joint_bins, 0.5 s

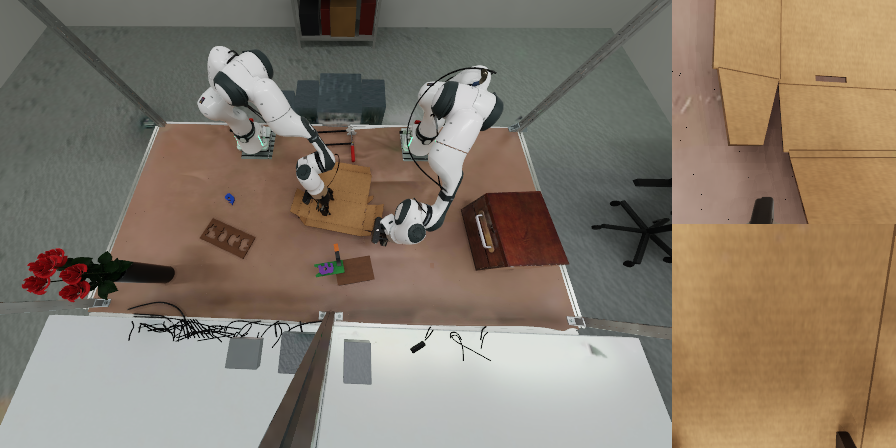R joints 57 39 -4 -114 44 166 115, 408 -15 4, 5 30 -95, -98 21 1, 88. L joints -11 42 -10 -95 -9 126 85, 574 247 47, -26 -21 -94, -96 16 23, 0. Camera 854 35 1063, -31 -2 -95, -2 100 -1

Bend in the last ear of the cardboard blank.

128 128 128 128 128 128 128 255 120 134 128 135 128 129 122 1
